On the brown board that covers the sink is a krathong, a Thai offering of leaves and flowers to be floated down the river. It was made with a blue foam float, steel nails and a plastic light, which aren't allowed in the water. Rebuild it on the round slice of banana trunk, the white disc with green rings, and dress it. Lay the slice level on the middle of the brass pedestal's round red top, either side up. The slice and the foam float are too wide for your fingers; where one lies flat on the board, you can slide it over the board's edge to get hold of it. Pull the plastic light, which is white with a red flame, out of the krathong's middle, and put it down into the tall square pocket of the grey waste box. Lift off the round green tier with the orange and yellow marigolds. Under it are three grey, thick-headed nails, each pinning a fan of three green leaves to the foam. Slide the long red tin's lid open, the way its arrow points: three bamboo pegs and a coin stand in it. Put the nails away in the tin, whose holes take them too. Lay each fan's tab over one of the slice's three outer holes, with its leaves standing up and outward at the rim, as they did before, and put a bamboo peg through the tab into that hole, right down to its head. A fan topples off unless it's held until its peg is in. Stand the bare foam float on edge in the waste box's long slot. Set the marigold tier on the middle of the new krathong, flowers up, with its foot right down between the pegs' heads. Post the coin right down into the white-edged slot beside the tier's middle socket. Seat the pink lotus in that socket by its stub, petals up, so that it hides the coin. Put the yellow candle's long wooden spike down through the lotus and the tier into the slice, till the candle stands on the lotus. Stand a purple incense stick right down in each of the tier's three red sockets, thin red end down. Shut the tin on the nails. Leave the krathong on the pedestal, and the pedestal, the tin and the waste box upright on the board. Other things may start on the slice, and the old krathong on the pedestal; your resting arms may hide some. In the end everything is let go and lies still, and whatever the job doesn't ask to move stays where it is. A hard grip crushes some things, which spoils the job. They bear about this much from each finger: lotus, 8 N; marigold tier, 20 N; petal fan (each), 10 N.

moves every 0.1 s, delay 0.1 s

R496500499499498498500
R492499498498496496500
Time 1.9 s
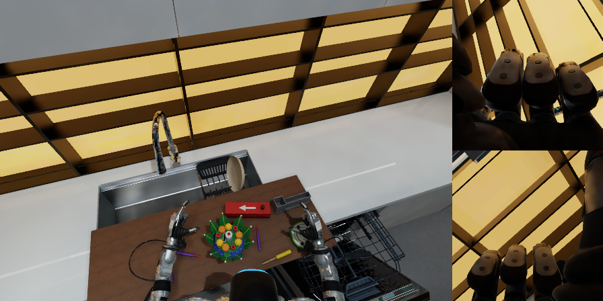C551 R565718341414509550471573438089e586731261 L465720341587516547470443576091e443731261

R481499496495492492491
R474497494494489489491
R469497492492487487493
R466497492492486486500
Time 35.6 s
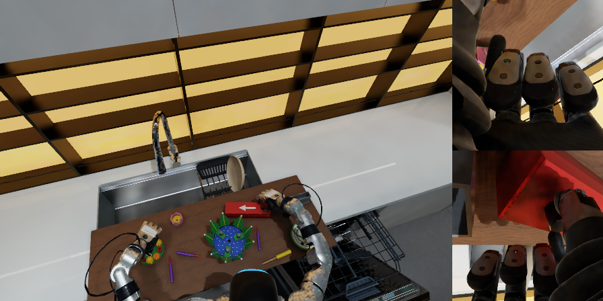C551 R535737361463591481553504415032e575708301 L423733324474596512541500591034e433712259

R500507499
R501504499
R502504499
R502504499500501499470
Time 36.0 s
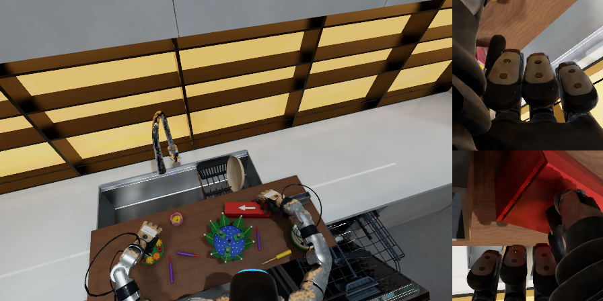C551 R535737361463591481554505416032e575708301 L423733324474596512541500591034e433712259

R502504499499501499470
R501502500500500499488
R502503500499500499488
R502503500499501499488
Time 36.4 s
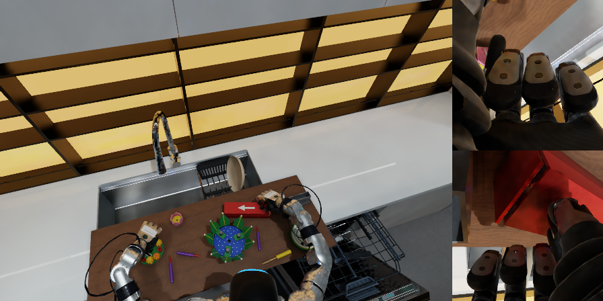C551 R535738360463591481554505416015e575709300 L423733324474596512541500591034e433712259

R501502500
R501502500
R501502500
R501502500
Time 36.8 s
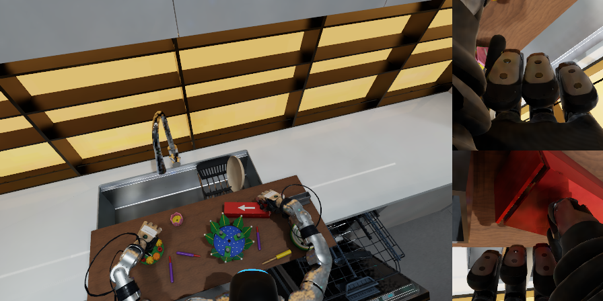C551 R535738360463591481554504416015e575709301 L423733324474596512541500591034e433712259

R501502500
R501502500
R501502500
R501502500
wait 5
R496502499500500501490 L505499498500501498500
R492501499499500502490 L510498497500502496500
R481501500499499504490 L522494494500505491500
R473501499498499507490 L531492492500508486500
R468500499498499508490 L538490490501510483496
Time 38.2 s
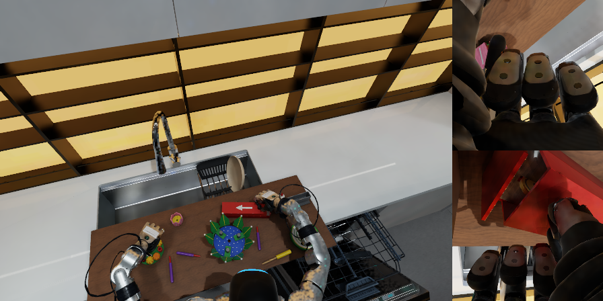C551 R530738361461590481554505416015e573709301 L427733322480597511544499590034e433712258

R468500499498499509490 L540489490501510482500
R477500499498500507490 L530491493501507487500
R477500499498500507490 L530491493501507487500
R472500499498499508490 L533491491500508485500
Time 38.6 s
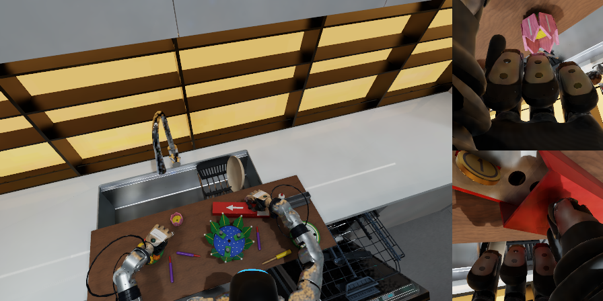C551 R521738361455587479555508417015e569711303 L439730318499599512552490585034e433712255

R477500500498499507490 L528492492500507487500
R477500499498499507490 L530492492500507487500
R473500499498499508490 L533492490500508485500
R477501500498500507490 L528494491500507487500
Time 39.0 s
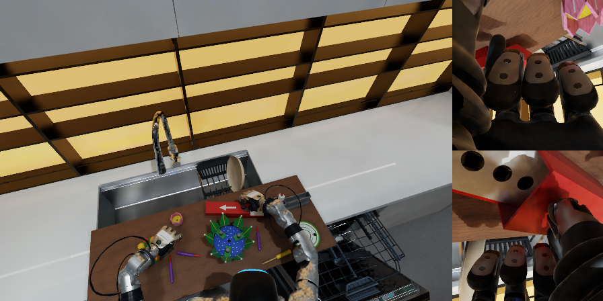C551 R513738361450583477555511417015e564712305 L450727315515598512558482580034e433713253

R477501500498500507490 L530493491500507487500
R473500499498499508490 L534493490499508485500
R478501500498500507490 L528495492499507487500
R478501499498499507490 L529494491499507486494
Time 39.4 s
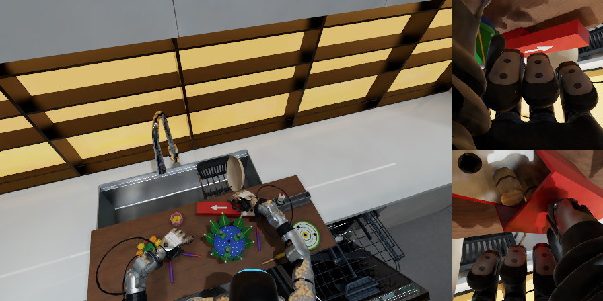C551 R503737361444579476556514418016e558712306 L461724312531595509561473574034e434714251

R477501499498499507490 L530494491499507486494
R480502500498500507490 L529494491499507487500
R485502499498500506490 L524495493499506489500
R488501499498500505490 L520496493499505490500
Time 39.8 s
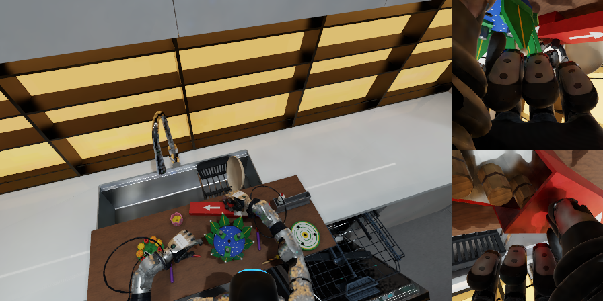C551 R496737361440575474556517419016e552712307 L470722309544590505563465569028e435716250

R489502499498500504490 L518497494499505491500
R491502499498500503490 L516497495499504492500
R493502499 L513498496499503493500
R494502499499500503490 L510498497500502494500
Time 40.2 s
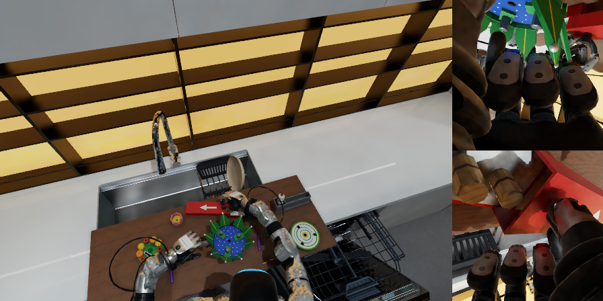C551 R492737361438573473556518419016e549712307 L476720308552586502563460566028e435717250

R494502499499500503490 L509498498500502495500
R493502499499499503490 L509498498500502495500
R494502499 L508499497499502495500
R496503499 L506500498499501496500
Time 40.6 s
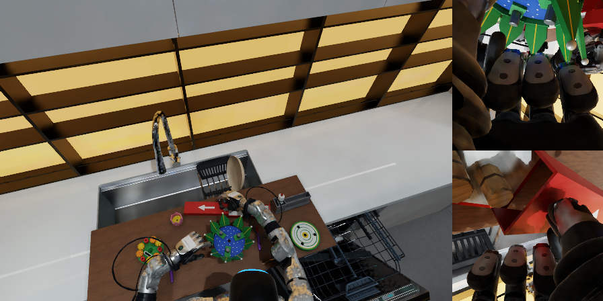C551 R490737361436572473556519419016e546711307 L479720307556583501563457564028e435717250

R496502499 L503500499
R497502499
R498503500
R496502498
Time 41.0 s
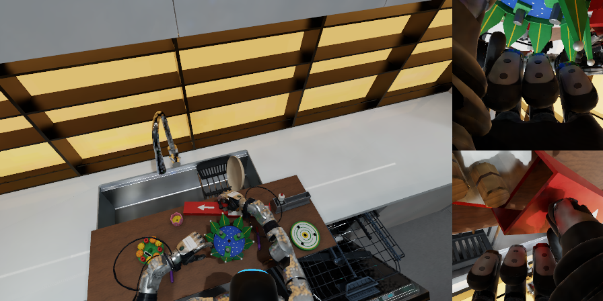C551 R490737361436572472556519419016e544710307 L480719306557582500563456564028e435718250

R498502499
R496501498
R496502498
R496502498
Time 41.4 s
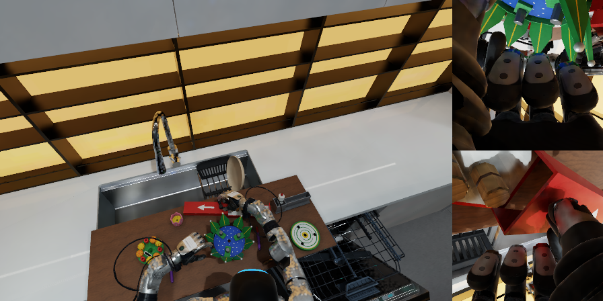C551 R490737361436571472556519419016e544710307 L480720306558582500562456565028e435718250

R497502498
R497502498
R496501498
R496502498
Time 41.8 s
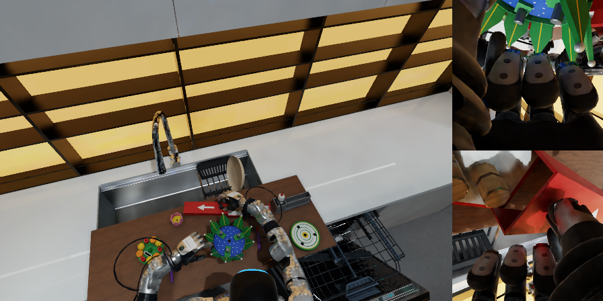C551 R490737361436571472556519419016e544710307 L480720306558582500562456565028e436718250

R497502498
R496502498
R496501498
R498502499499500502509 L502502500
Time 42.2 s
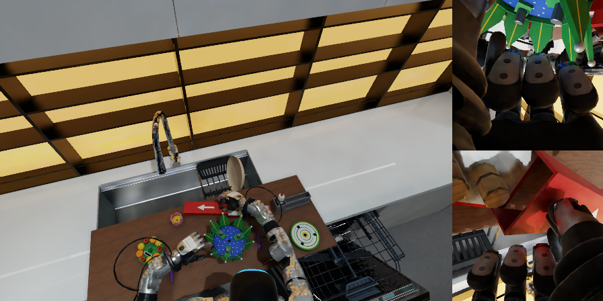C551 R490737361436571472556519419016e544710307 L480720306558581500562456565028e436718250

R500501500 L504504499
R501501501500500501515 L507509498
R501501501500500501515 L509513498
R501502500499500500508 L510516499
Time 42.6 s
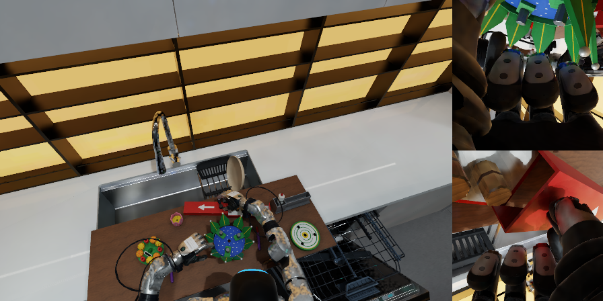C551 R490737362434570473555520419020e543709307 L482721306559581500562454564028e436720250

R499502498 L510517500
R499502497 L509514500
R499502497 L507511499
R500497498 L504506499
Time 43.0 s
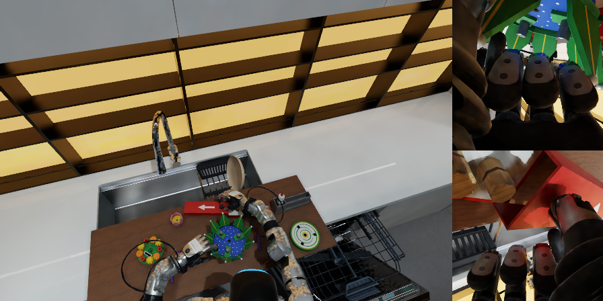C551 R491737362433570474554520418024e543708307 L485725306559581500562455565028e438722249

R502492499 L502503499
R504487500 L501502500500501501495
R502482500 L501502500500501501495
R500479501502499502500 L500502500500500501492
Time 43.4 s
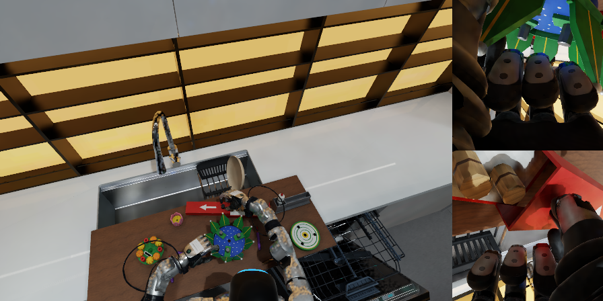C551 R493737362436572471555516418024e545709307 L486726306559581500562455564024e438723249

R498478501503498503500 L500502499500500502492
R498480502502499504500 L500502499500500501493
R498479503503499504500 L500500500500500501494
R498478503503499504500 L500500500500500500495
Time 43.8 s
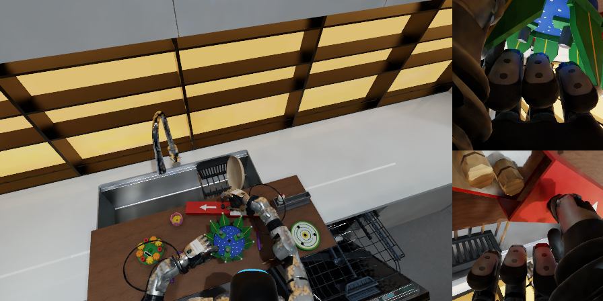C551 R494734362437572470555514418024e548709308 L486727306558581500562455564011e438723249

R499478503503500504500 L500500500500500500495
R498479503503499504500
R496481502503499504500
R497486502503499504500
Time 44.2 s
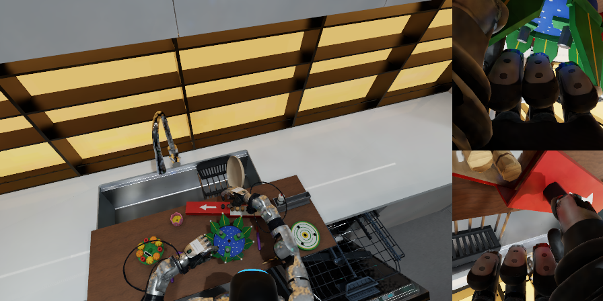C551 R495731362437572470555515418024e548707308 L486727306558581500562456564004e438723249

R496486501503499504500 L500500500500500500506
R496486501503499504500
R496487502503500504500
R496487502503500504500
R497489502503500503500
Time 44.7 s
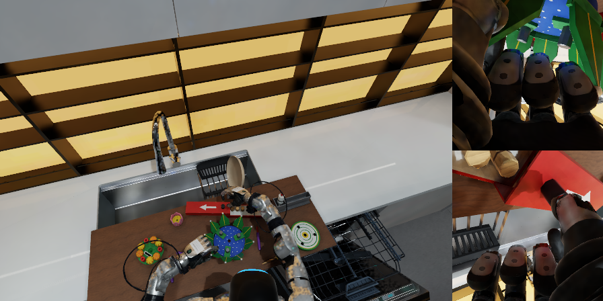C551 R495730362436571471555516418024e548707308 L486727306558581500562456564004e438723249

R498493501
R499496500
R499498500
hold
